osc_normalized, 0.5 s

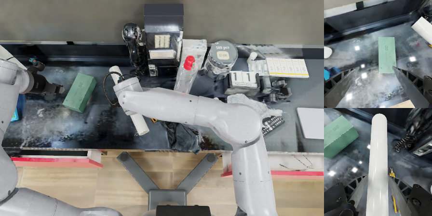R 463 186 84, 37 18 -91, 45 -89 0, 43. L 475 466 145, 33 -9 -94, -29 -96 -1, 82. Camera 114 43 899, 35 0 -94, 1 -100 0

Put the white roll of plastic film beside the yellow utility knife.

[0.100, 0.153, -0.008, -0.002, 0.002, -0.017, 0.31, 0.000, 0.000, 0.000, 0.000, 0.000, 0.000, -1.00]
